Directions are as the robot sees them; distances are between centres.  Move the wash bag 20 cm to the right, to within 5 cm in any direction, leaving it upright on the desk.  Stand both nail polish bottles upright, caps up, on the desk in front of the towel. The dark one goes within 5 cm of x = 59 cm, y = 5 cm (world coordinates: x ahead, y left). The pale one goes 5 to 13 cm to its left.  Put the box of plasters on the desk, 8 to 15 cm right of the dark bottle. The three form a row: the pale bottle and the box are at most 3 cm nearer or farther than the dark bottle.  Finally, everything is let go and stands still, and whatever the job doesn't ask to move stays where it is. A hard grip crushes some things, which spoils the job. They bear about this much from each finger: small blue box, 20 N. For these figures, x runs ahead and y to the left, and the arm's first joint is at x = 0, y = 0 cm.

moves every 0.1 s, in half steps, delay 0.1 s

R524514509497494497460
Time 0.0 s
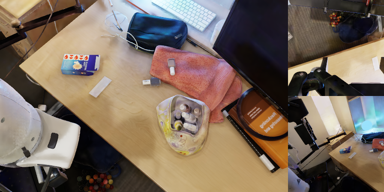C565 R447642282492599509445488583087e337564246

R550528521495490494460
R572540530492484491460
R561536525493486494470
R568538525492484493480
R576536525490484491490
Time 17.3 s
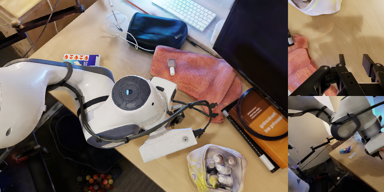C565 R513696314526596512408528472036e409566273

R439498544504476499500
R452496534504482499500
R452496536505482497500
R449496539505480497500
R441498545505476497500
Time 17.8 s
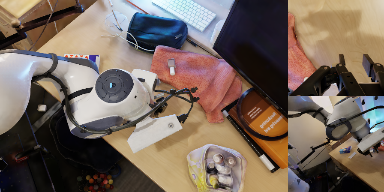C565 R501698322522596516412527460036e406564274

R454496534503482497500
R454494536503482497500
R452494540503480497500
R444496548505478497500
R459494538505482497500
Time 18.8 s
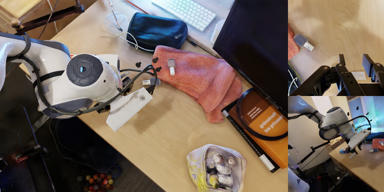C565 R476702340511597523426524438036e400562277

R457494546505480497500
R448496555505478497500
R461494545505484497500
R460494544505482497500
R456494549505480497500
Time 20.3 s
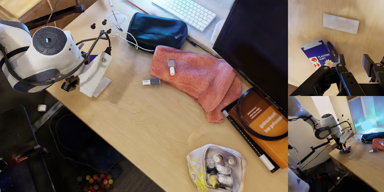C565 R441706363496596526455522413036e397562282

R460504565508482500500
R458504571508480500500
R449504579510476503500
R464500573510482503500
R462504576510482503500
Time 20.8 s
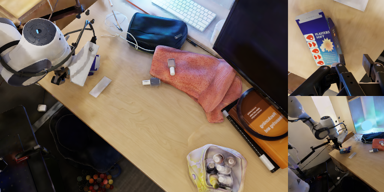C565 R429708371491596525468521408036e398563285

R462508576510480503500
R460512578510480503500
R471510570510484503500
R483516564510488503500
R493518557508492502500
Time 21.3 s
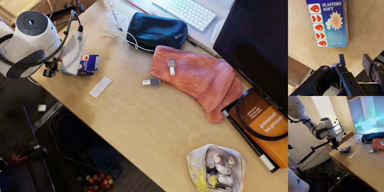C565 R418710379485596525481522404036e402565289

R501522552508494502500
R504520549508494502500
R505518547508496502500
R508514544508498502500
R510512543506498500500
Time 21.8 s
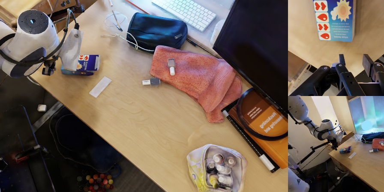C565 R413714382482595525487522403036e406568292

R510512543506498500500
R510512543506498500500
R511508539506500500500
R516506536506500500500
R520502531506502500500
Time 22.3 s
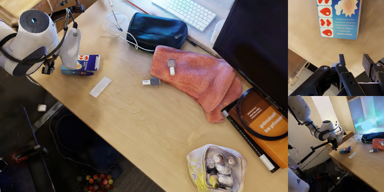C565 R411716384480595524490522403036e407570294

R522500530507502498500
R523500528507504498500
R521500527507504498500
R518500524
R509502517
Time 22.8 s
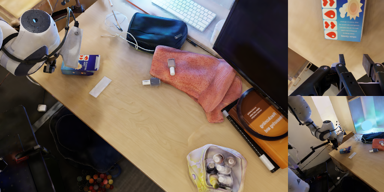C565 R413716386481595526489524404036e408571295

R505502510
R501500504
hold
hold
hold
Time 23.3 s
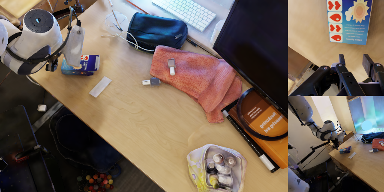C565 R414716388481594527488526404036e410573295

hold
R499498496
R499498496
R499498496
R499498496
R499498496
R499498496
R499498496
R499498496
R499498496
R499498496
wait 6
R495526515
R491552531
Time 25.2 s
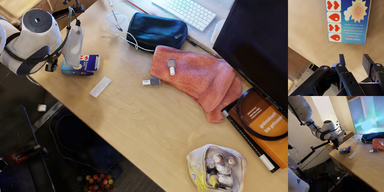C565 R414716388482594527489525404036e409572296

R489552530
R486562533
R490566534501502504500
R498566533
R503566532
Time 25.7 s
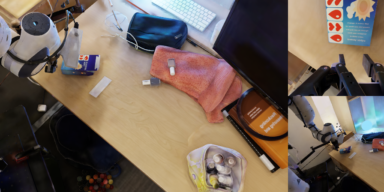C565 R411723390483595527489525404036e411576301

R516552522501494504500
R530538511499488504500
R544528499499472502500
R553522484499458502500
R560518480499450504500
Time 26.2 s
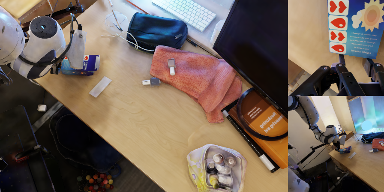C565 R415728391482595526495526403036e415581303

R562516481498448506500
R566514497500458508500
R567514512502470509500
R557514532502496507500
R547516545502520507500
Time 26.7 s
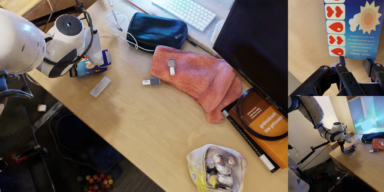C565 R428728387477595520518524405036e422583298

R539516551502536507500
R538518553500546506500
R543520551500552506500
R548520548500554506500
R551522545501554504500
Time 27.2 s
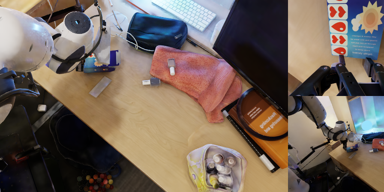C565 R436727395481595526496526403036e423586300

R554522541499556504500
R554524535499552504500
R550524528499548504500
R544524521499540504500
R531524516499528504500
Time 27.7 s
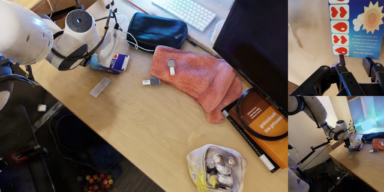C565 R444727400490595531466526410036e421587304

R526526512499522504500
R524526511499520504500
R524526509499522504500
R526526510499522502500
R524526511499520502500
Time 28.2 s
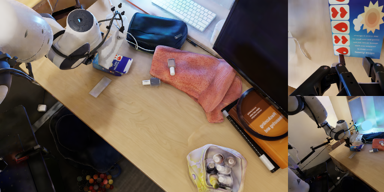C565 R449726401494594532453526415036e419587306

R522528511499518502500
R517528507499514504500
R513528506499510504500
R510528503499506504500
R508530502
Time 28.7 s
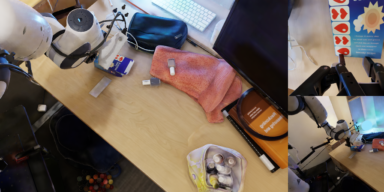C565 R451726402497594533447526420036e418587308

R506530502
R505530504
R506530502
R506528500
R506526495
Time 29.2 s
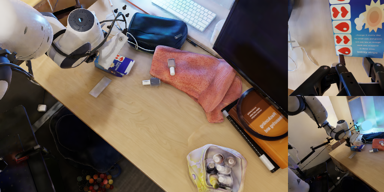C565 R451727403496594533445526420036e419588308

R504516499
R501506502
R501498504
R499496504
R498496501
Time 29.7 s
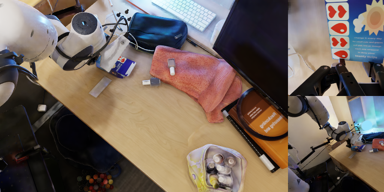C565 R452730403496594533444525421036e420590309

R499496498
R499498496
R501498496
R499498496
R499498496
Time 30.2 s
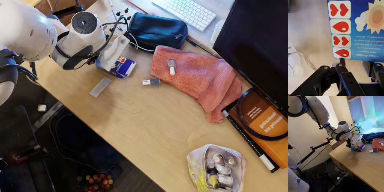C565 R452730403496594533445525420036e420590310

R499498498
R499498498
R499498498
R499498498
R499498498
R499498498
R518496497500516500500
R537496496500532500500
R554496495498548499500
R559496499498556499500
R559496499500558500500
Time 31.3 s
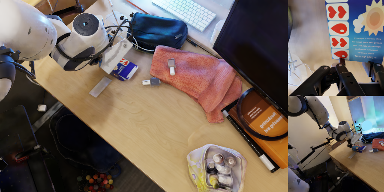C565 R457730401500595532434525429036e418590311

R557496498501558498500
R559498493502558499500
R560500489502560501500
R559502478502560501500
R559502470500560500500
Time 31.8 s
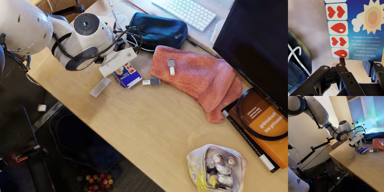C565 R469730399512595530414525456036e413590316

R554504452500552500500
R548504437500546500500
R534504420502526501500
R522504406502512501500
R508504411
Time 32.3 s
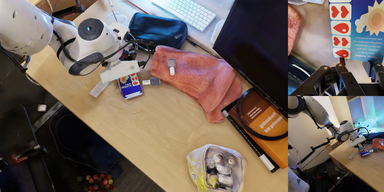C565 R479730389521594526405526481036e412589317

R500500408501490502500
R493496410501480502500
R490494422501476502500
R494494417502474501500
R497494413502470501500
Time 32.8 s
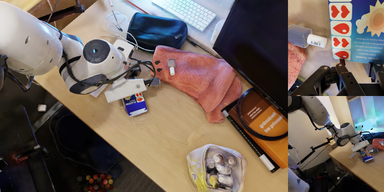C565 R483731372519595526406525476036e419586306

R495494425502472501500
R503494421502474501500
R509492421502476501500
R507492433502478501500
R512494431502480501500
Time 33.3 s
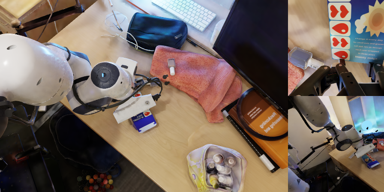C565 R486731357515595529411525463036e426584291

R516494427502480501500
R511494441501482502500
R515494442501486502500
R517496451501488502500
R513496464501490502500
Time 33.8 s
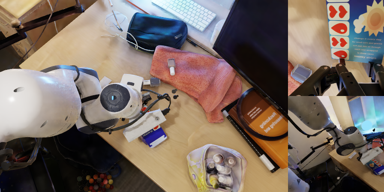C565 R491730342513594530415526455036e430584278

R511496470501492502500
R509498478501492502500
R509498484501494502500
R507498490501494502500
R506498493503496503500
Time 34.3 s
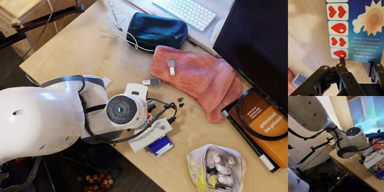C565 R494730335512595530416526453036e430583272

R507498496503496503500
R510498495
R511500493
R512500493
R511500499
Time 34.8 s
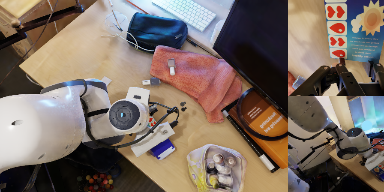C565 R495730332511595530416525452036e430583270

R509500505
R505500510
R505500512
R505502512
R504504507
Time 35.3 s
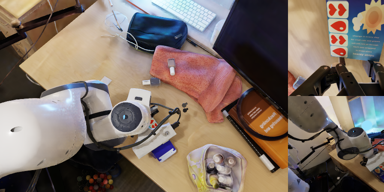C565 R496729331511595531417525451036e431583268

R503506505
R501504504
hold
hold
hold
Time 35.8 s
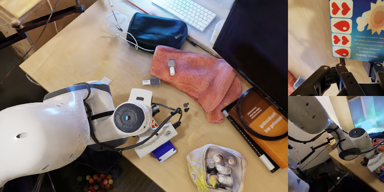C565 R497730332510594532417525451036e432585267

hold
hold
hold
hold
hold
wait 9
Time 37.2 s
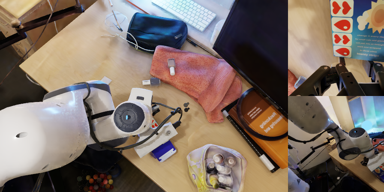C565 R497730332510594532416525451036e431584267

R497500497
R497502495
R497502495
R496468507
R495436517
R496402526499504502495
R497382530501506502495
R502388528505526510500
R506406523508544515500
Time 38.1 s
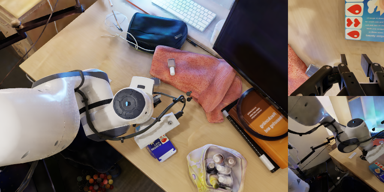C565 R498718337511594531415525453031e426579269

R512428522512560522500
R517444528515570525500
R525456537518580530500
R532462545519586533500
R540472548523592536500
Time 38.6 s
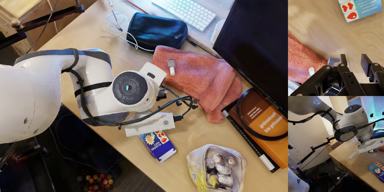C565 R500705341511594533401514492031e418572271

R544478547525594537500
R545486545526594539500
R544492542525594541500
R544500542527594543500
R546508543529594544500
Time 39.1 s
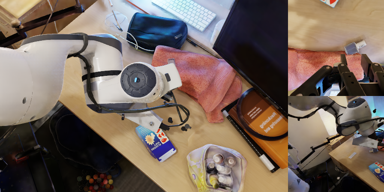C565 R505699348512591539414490550031e418572276

R545516545530594547500
R545522545532592547500
R545526545533590550500
R546528543533590552500
R546532543534588554500
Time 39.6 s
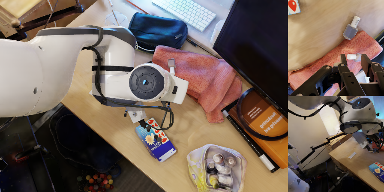C565 R510699354513587547463460584031e420575279

R546534543534588554500
R546536543535586557500
R544538542535586558500
R542540540537582559500
R541542537537580559500
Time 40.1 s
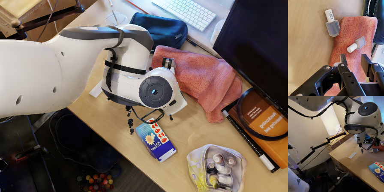C565 R515701361513581556527442577031e425580281

R538542534535572558500
R534544533533566556500
R533544531530560553500
R531544530529556550500
R527544527528550546500
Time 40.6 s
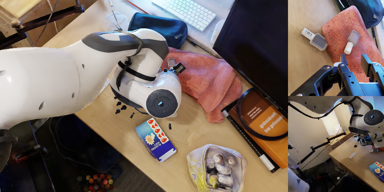C565 R519704366513575565573448544031e430585282

R525544526525546541500
R524546526524542539500
R522546525524540539500
R518538522519528529500
R518530516513518519500
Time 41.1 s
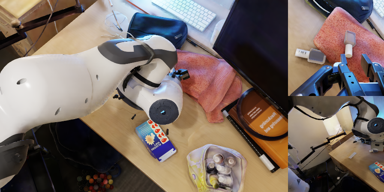C565 R521709369514570570592465517031e434590283

R515524513510510509500
R514520510508508507500
R510518507507506504500
R510520507507506504500
R508518507505504504500
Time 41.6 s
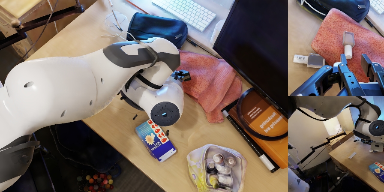C565 R522710370514568572594469511031e435592283

R507516504
R506508502
R504500499
R501496496
R499494498
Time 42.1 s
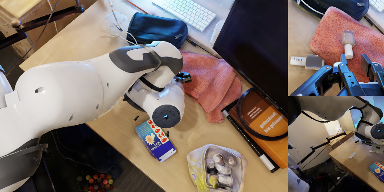C565 R523713371514567573595471508031e437595283

R497496497
R494496498
R494498498
R495498496
R495498496
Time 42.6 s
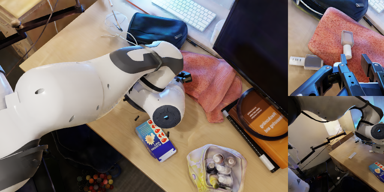C565 R523712371514567573595470509031e437595283

R495498496
R495498496
R495498496
R495498496
R495498496
R495498496
R497498497
hold
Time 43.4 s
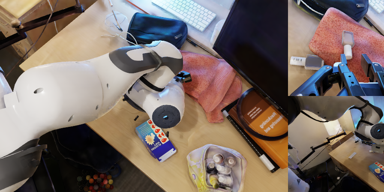C565 R523712371514567573595470509031e437595283

hold
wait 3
R504518514
R505530525498502499500
R507538531496504499500
R511544534
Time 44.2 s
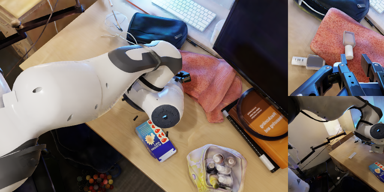C565 R522713371514567573595470509031e437595283

R519546535496504499500
R525538528
R528536525499506498500
R529532521499506498500
R529532521499506498500
